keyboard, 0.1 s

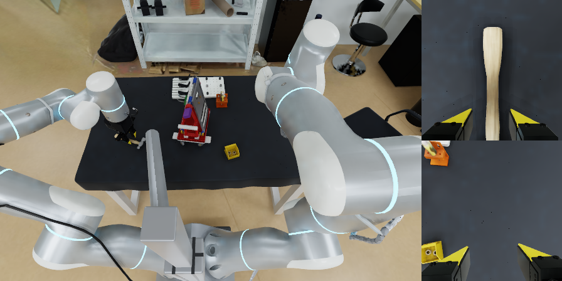R 292 715 632, -3 99 17, 98 0 18, 48. L -370 933 611, 1 100 0, 35 -1 94, 36. Camera 965, 1 84 55, 100 -2 0

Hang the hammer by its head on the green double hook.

L> f4 s1 x1
